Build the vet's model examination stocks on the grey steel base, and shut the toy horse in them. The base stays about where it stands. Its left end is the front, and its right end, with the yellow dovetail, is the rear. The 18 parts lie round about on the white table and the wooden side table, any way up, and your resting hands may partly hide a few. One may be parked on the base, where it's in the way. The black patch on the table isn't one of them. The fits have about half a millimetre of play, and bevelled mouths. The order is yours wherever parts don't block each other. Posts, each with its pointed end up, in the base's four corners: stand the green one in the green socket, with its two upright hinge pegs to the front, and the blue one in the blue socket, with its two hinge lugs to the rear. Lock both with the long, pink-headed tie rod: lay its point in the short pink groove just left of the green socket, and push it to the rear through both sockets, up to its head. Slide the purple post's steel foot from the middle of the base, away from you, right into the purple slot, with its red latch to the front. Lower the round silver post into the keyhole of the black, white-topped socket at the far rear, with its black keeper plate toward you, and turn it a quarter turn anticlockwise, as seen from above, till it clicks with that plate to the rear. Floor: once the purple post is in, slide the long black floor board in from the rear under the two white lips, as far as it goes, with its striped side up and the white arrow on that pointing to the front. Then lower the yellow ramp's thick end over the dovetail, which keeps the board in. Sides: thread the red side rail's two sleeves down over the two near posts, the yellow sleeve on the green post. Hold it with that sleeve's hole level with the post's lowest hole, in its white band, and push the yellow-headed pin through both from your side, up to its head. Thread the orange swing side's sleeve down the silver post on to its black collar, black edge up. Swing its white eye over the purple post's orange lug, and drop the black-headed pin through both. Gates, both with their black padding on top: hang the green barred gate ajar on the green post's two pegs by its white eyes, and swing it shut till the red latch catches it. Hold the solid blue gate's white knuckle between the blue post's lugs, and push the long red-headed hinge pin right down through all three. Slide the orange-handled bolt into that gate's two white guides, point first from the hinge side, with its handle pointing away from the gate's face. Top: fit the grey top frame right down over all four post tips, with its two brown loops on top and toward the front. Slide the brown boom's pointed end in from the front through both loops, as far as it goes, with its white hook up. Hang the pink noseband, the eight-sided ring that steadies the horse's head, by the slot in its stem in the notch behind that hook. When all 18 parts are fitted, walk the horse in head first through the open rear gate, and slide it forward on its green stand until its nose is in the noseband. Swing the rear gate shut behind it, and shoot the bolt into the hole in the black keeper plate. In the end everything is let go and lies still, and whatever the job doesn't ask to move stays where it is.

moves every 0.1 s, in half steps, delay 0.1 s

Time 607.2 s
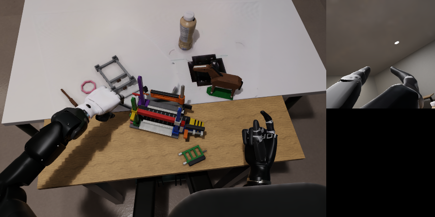C563 R557638310464426557565524572034e580707230 L459689341518597514550479584044e403653262

R506498498504502496500 L506500502
R504502500 L504500500
L504500500
L504500500
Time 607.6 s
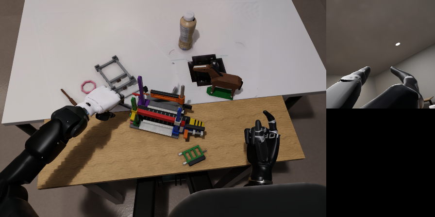C563 R558637310463426556566522572034e581707230 L459689341519597512550480584044e404653263

L504498500
L504498500
hold
hold
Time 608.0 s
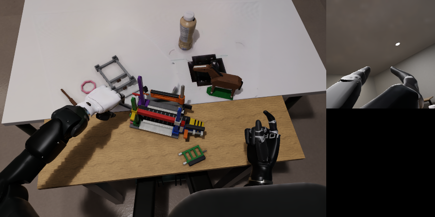C563 R558638310463426556566521572034e582706230 L459689341519597512550480584044e405653264

hold
R514488497511508491500 L502506502487498493500
R527474494523514484500 L506512504475496484500
R534474497526514478500 L507510509471494482500
R536480499522514476500 L511510507470496480500
R544486503520516471500 L516510503471496480500
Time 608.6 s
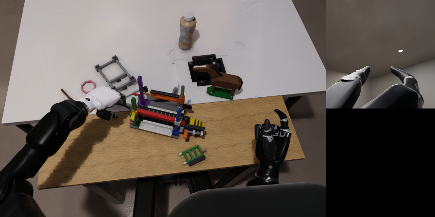C563 R565632309457422545575497566034e590705230 L461692341534594490546493589044e408654268

R548492508518516471500 L516512503471494480500
R559500515514516469500 L518514497470496480500
R567504517511518467500 L520514496470496480500
R569506517507520464500 L525514494471494482500
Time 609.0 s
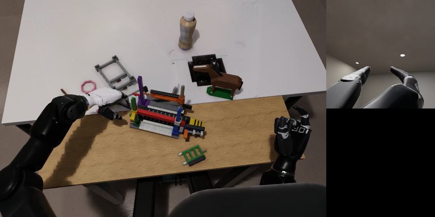C563 R575631311448426542579477557034e600701230 L464694340546585474543504590044e412655271

R563504513507518464500e545480483 L525516492469494482500
R551502510507516464500e529486484 L527518490467494481500
R545504510505518466500 L527518490469494482500
R531504512501516466500 L517510493483496489500
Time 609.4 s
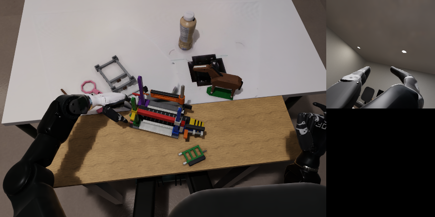C563 R585632313436438546577455546034e609697228 L470697338558570458542518589044e417657274

R525504512501514464500 L506506498494498498500
R517504515501514464500e514490501
R513506517499514464500e506496502
R510508523496516470500 L496502502
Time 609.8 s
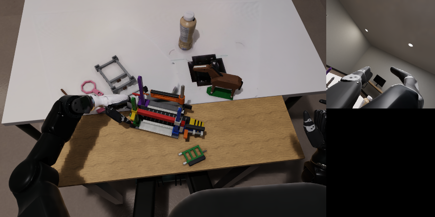C563 R588634315427456552566435538034e615693227 L471698338559568457542520589044e419658275

R506510525496516470500 L496502500
R504508528495516467500
R504508530495516467500
R505508533495518467500
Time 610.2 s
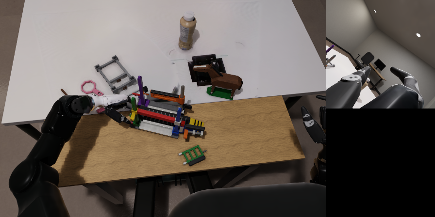C563 R589637321426478564552422533034e618691229 L470698338559568457541520589044e419658275

R505508535494520469500
R505504533496518474500e508490521
R506500529498516480500
R506500525497514484500
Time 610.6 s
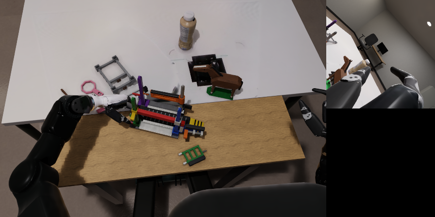C563 R590639327432492573542415530034e621689231 L471698338559568457541520589044e419658275

R503498514499508492500
R501496512498506494500
R501498514499508492500
R503498514499508490500
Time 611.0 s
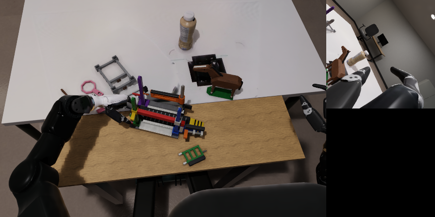C563 R592640330437498577538412529034e622688233 L471698338559568457541520589044e419658275

R503496514501508490500
R503496514499510490500
R501496510498506494500
R498496504
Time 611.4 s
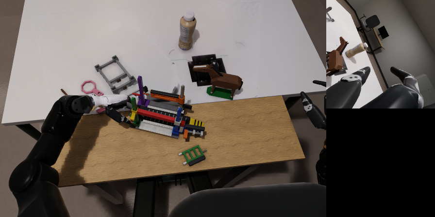C563 R593640333441503581534410528034e622687235 L471698338559568457541520589044e419658275

R496498502
R496498502
hold
R496498500
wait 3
L498500496
L497502490
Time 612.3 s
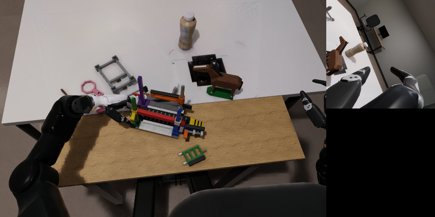C563 R593639333441503581534410528034e623686235 L471698337559568456542521589044e418658275

L497502490
L495502490
L497498490
L497500488
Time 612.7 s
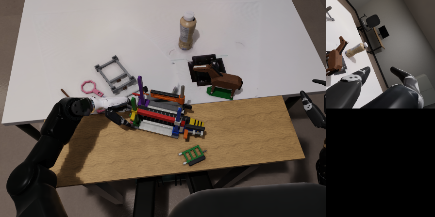C563 R593639333441503581534410528034e623686235 L471698335559568456542521589044e417659273

L497500486
L499500488
L499500484
L502500480
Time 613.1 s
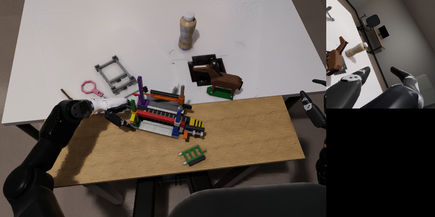C563 R593639333441503581534410528034e623686235 L470698334560568458540520590045e415659271

L502502480
L502502480
L504502476
L504502478
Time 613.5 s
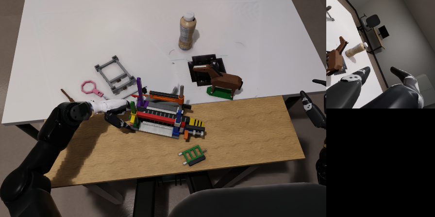C563 R593639333441503581534410528034e623686235 L471697332560568459539519590045e414660270

L504504480
L503504482
L504504480
L504506480
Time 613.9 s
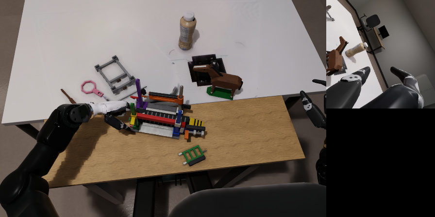C563 R593639333441503581534410528034e623686235 L471697331560569459539519590045e413660269

L503506482
L505506484
L505506486
L505506486
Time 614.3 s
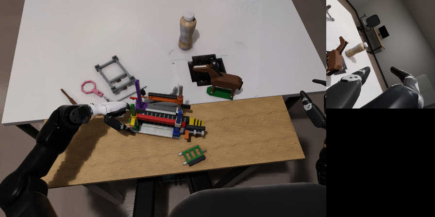C563 R593639333441503581534410528034e623686235 L470697331560568459539519590045e413660269

L503506486
L503506486
L503506486
L505506486
L505506492
L506506498
L504506504
L505504508
L506502506
L506498502
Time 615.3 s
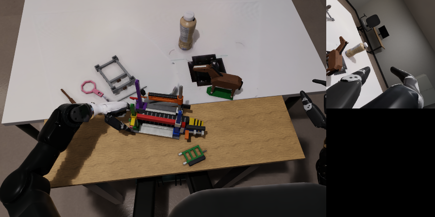C563 R593639333441503581534410528034e623686235 L471698332560568457540521589045e414660270

hold
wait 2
L486490523510500507500
L470480548517498513500
L466474555519496514500
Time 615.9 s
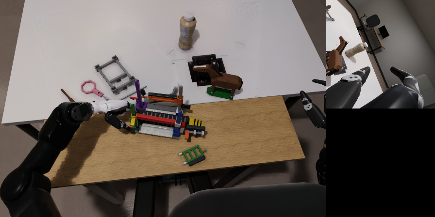C563 R593639333441503581534410528034e623686235 L469697335556573460540518590045e414658271

L463476557521492514500
L457484559521490518500
L469488542515492513500
L469492542515488513481
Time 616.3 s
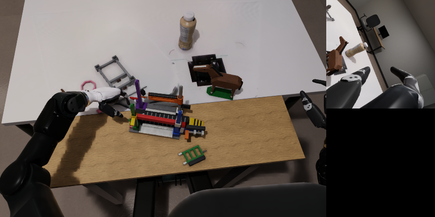C563 R593639333441503581534410528034e623686235 L462694346550583475532509594043e415654274

L462502547519480518481
L460506547519476520492
L463506539515474517500
L465506531511472517500
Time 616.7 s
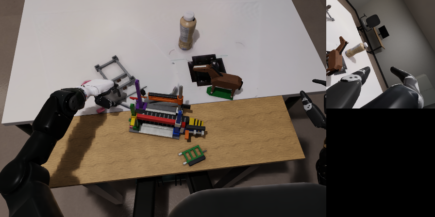C563 R593639333441503581534410528034e623686235 L454695355541591493515501599031e415654274

L466506527511472517500
L468504520507470515500
L469504514505468512500
L471506506503468508500
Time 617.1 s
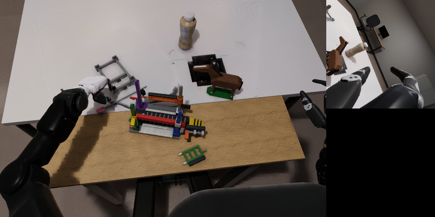C563 R593639333441503581534410528034e623686235 L448695359532595504495497600031e416657273

L472510500501466508500
L470516494500466506500e570616479
L493532483495464492500
L498548474493468491500
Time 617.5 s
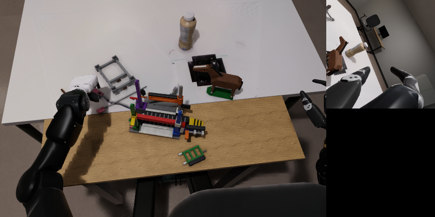C563 R593639333441503581534410528034e623686235 L439697359521597512471495595031e423668271

L498542476492472493500
L497530482494480496500
L501524484496484496500
L497520486496486498500e537526493
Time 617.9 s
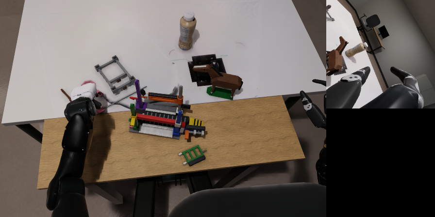C563 R593639333441503581534410528034e623686235 L437702355519597512456498590031e434679269

L501520486496490498500
L503518488496492500500
L497514490496492500500
L497514490498492498500
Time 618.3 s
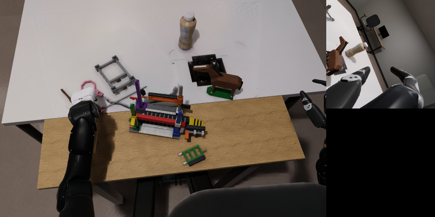C563 R593639333441503581534410528034e623686235 L437706353519598510450500587030e439682268

L495514490498492500500e536518497
L499512492496492500500e540516499
L510510497
L508504499
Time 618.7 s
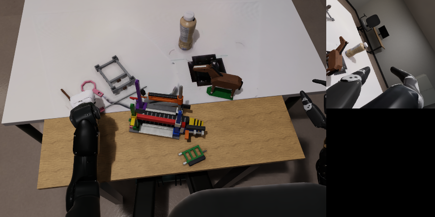C563 R593639333441503581534410528034e623686235 L437707352518598510446501584030e444684268

hold
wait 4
L506514496
L513528493500496500500
L514536495
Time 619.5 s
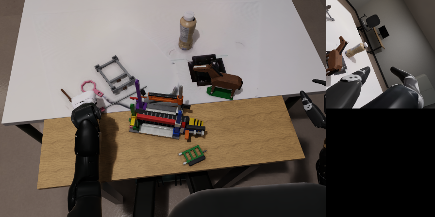C563 R593639333441503581534410528034e623686235 L437709351518598510446501584030e446685268

L514534499e544516495
L508524501e546512498
L516520501
L510516501500500496471
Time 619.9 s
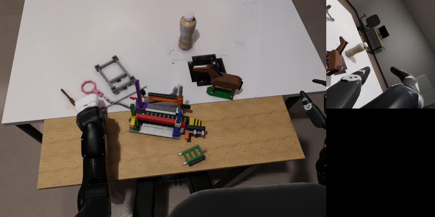C563 R593639333441503581534410528034e623686235 L439714351518598510445502583020e452687267

L504514500500500500471
L502508500500500500494e524504500
L504508498500500500493e524504500
L506486498500500496493
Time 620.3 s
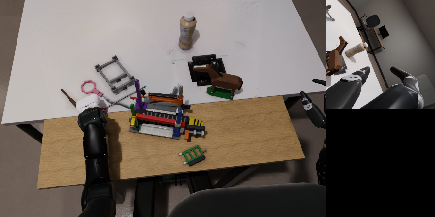C563 R593639333441503581534410528034e623686235 L438715351517598511445501583010e454687267

L506466498
L502452500e521488516
L502442506e526486522
L509460509
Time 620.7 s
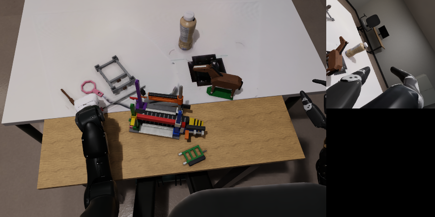C563 R593639333441503581534410528034e623686235 L438708350518598509444503583010e456687268

L509482509
L504496502
hold
hold
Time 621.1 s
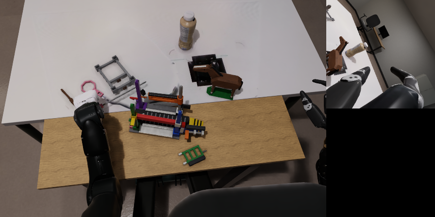C563 R593639333441503581534410528034e623686235 L440706351519598510448502585010e454685269

L472494498500516502493
L444490496502530502493
L412488491502530504493
L407490489502528504493
L419492490502530504493
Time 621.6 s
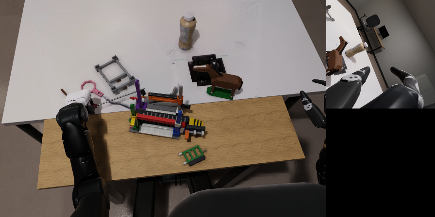C563 R593639333441503581534410528034e623686235 L430704351521598506467501594010e444684268

L427494488502530504493
L435496487502530504493e401466480
L441496487502530504493e401458478
L439504481497532508493
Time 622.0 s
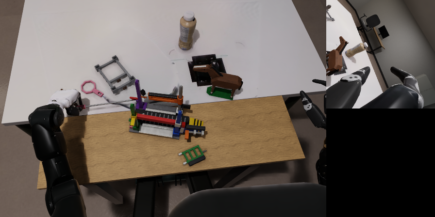C563 R593639333441503581534410528034e623686235 L419704349521598503494498600010e425676265

L449506482498532506493
L459504485500532506493
L450506478499530512493
L451506480497518512493
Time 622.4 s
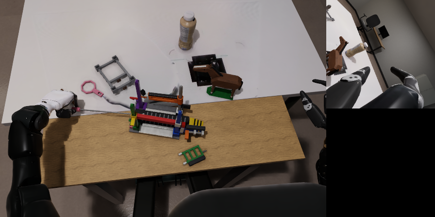C563 R593639333441503581534410528034e623686235 L417704347523597501514496599010e411666262

L467508483495508510493
L477508488497500510493
L500506498e488484495
L512508499e492486499
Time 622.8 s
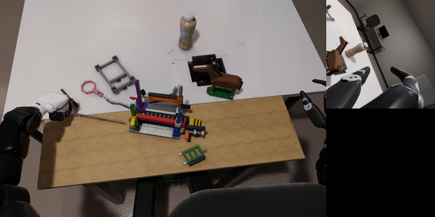C563 R593639333441503581534410528034e623686235 L414706345520598499517497598010e404657261

L506510496
L504502500
hold
hold
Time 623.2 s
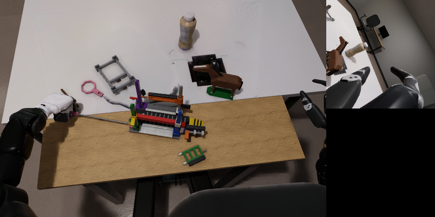C563 R593639333441503581534410528035e623686235 L416707345518598498518498598010e403656261

hold
hold
hold
hold
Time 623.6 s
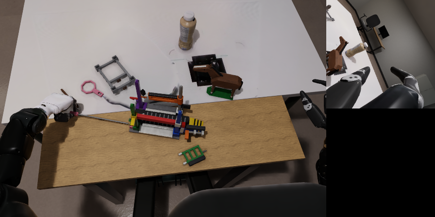C563 R593639333441503581534410528035e623686235 L416707345519598499517498598010e403656261

L500506496496498498493
L500510494494498498493
L500510494
L500510494494498498493
L503512492492498497493
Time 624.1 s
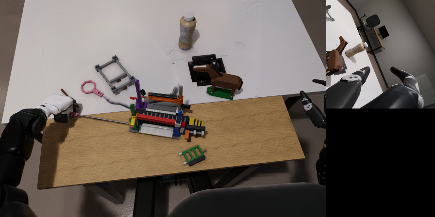C563 R593639333441503581534410528035e623686235 L415708344520598497516500599010e403656261

L502512494494498498493e498488504
L508508497e496488504
L506504498
L504500498
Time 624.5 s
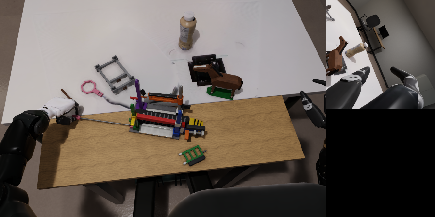C563 R593639333441503581534410528035e623686235 L416711343521597494515503599010e403655261

L512502499500502498493
L508502499
L504502498500500502493
L504502500502500506493
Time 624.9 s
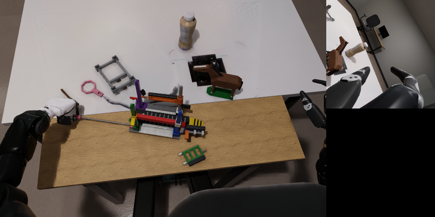C563 R593639333441503581534410528035e623686235 L418711343521598494515503599010e403655261

L504502500502500506493e494488502
L502502498500500506493e494486502
L496502498499502508493
hold
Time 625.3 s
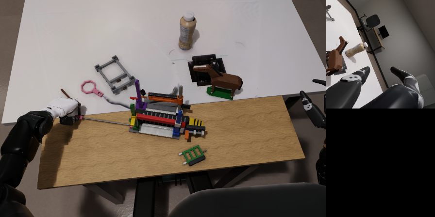C563 R593639333441503581534410528035e623686235 L419710343519598495515502599010e403654261

L496502498
L496504498
L496502498
hold
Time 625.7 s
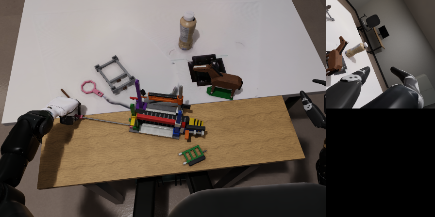C563 R593639333441503581534410528035e623686235 L419710343518598495516502599010e402654261

hold
hold
L502502498
L506502498
L512502497
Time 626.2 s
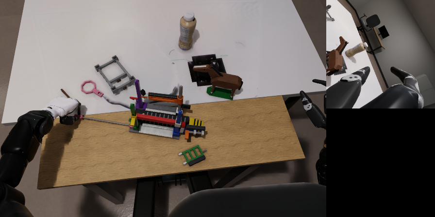C563 R593639333441503581534410528035e623686235 L419710343517598495516502599010e402654261

L516502495
L518502495
L516502495
L520500496
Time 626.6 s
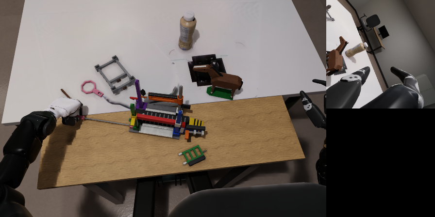C563 R593639333441503581534410528035e623686235 L421711343517598496515502599010e402654260

L520500496
L520500496
L522500496500500498493
L522500496
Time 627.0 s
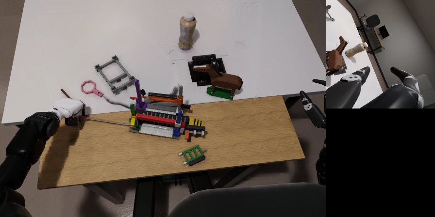C563 R593639333441503581534410528035e623686235 L424711342517599496515502599010e402655260

L522500496
L522500496
L522500496
L518500497
